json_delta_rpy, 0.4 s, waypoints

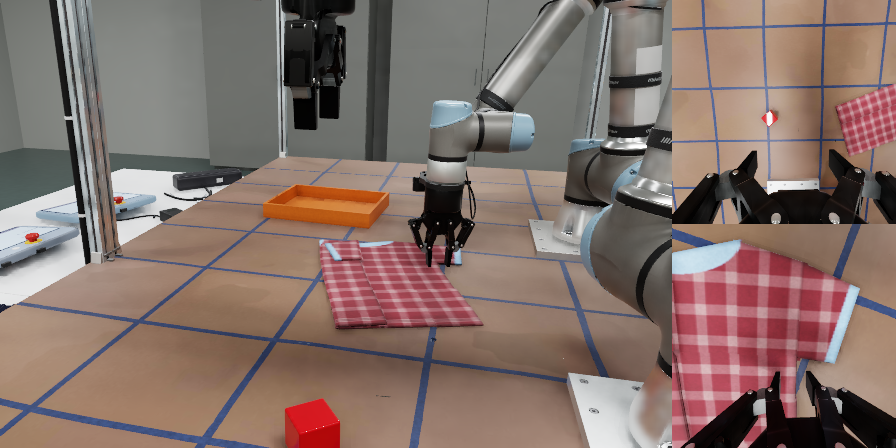R 325 -123 19, 1 0 -100, -94 -34 -1, 35. L 438 392 359, 0 0 -100, 1 -100 0, 88. Camera 276 967 441, 23 -92 -31, -97 -24 1

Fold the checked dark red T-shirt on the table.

{"right": {"position": {"x": -1.0, "y": -0.6, "z": -2.1}, "rotation": {"roll": -0.1, "pitch": 0.2, "yaw": 0.0}, "grip": 0.00}, "left": {"position": {"x": 0.4, "y": 0.3, "z": 0.7}, "rotation": {"roll": 0.5, "pitch": -0.4, "yaw": 0.3}}}
